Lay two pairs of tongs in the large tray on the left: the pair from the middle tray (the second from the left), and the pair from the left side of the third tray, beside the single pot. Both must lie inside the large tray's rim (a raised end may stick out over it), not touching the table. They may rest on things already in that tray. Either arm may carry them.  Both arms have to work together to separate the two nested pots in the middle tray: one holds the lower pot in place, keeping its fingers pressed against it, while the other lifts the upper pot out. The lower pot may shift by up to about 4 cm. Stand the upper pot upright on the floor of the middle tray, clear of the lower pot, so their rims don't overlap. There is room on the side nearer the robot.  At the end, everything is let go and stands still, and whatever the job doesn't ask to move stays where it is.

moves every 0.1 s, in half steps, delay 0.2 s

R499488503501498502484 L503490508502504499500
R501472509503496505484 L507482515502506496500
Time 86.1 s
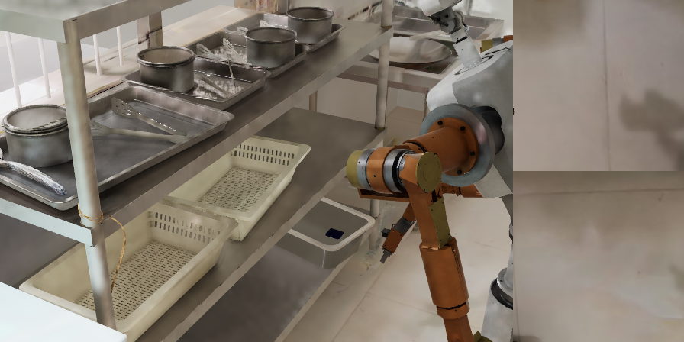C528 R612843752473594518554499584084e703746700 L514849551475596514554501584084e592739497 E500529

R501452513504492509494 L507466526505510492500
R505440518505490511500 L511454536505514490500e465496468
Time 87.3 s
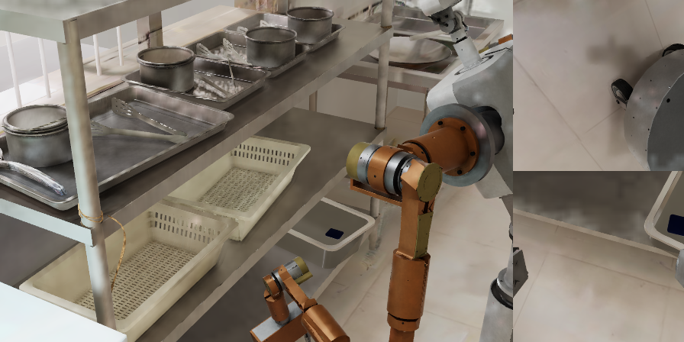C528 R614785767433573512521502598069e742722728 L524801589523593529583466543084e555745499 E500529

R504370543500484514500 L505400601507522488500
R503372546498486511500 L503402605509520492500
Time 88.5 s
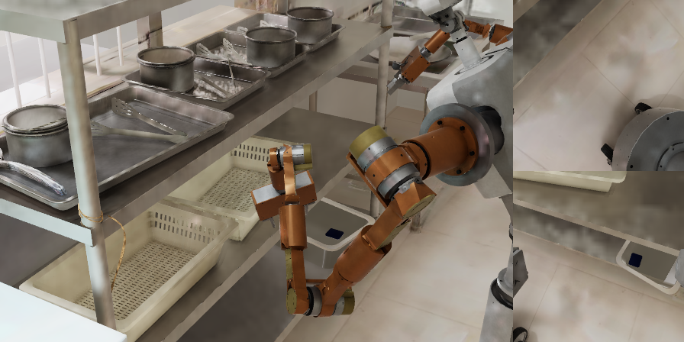C528 R609708798439579503517510598069e736665787 L522745656512587549596477518084e526741563 E500529

R416402440507508481500 L484384582503504546500
R407412441507512488500 L483380580507500541500
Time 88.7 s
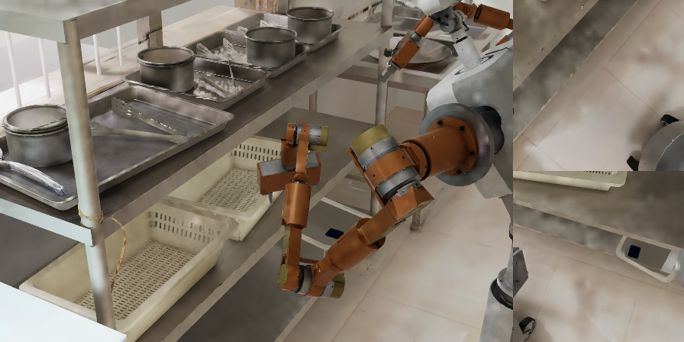C528 R602697794447585505522508597069e723653797 L521734665497587549599495516084e521734575 E500529

R395424449506516498500 L484380582514496529500
R388434456509520506500 L485380584519492519500
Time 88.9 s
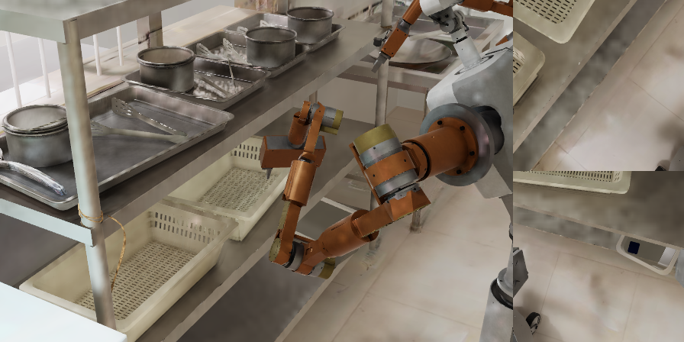C528 R593687788453588508527505596069e708640804 L519722673483585550598511514084e518726586 E500529

R382448465511526514500 L483382585525486510500e478424565
R375456469515528519500 L484384586528484503500e477426556
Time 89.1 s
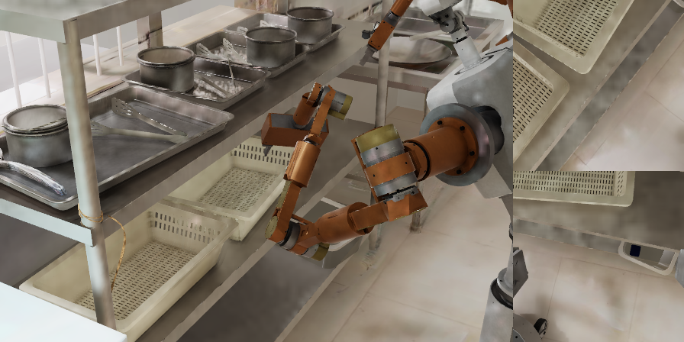C528 R582679783453587514534503594069e693629806 L517710681475580554597519516084e516718595 E500529

R371464474518530524500e357404466 L482384586533480500500
R368470476520532527500e349410450 L482384586538478497500
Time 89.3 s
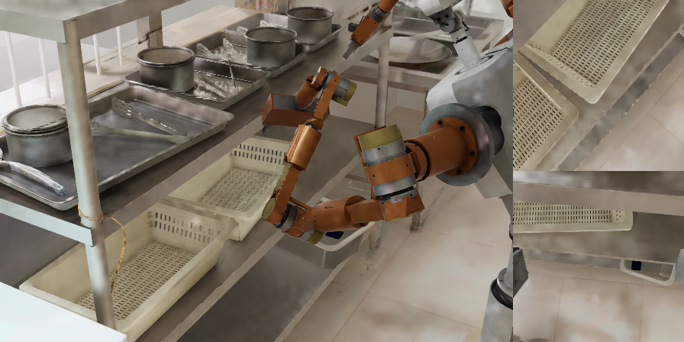C528 R569673780450583523544502590069e679619806 L516697690470574560595520523084e514710602 E500529

R372472478524530525500 L485390584538478497500
R377474480524528523500 L483396577536476496500e493438538
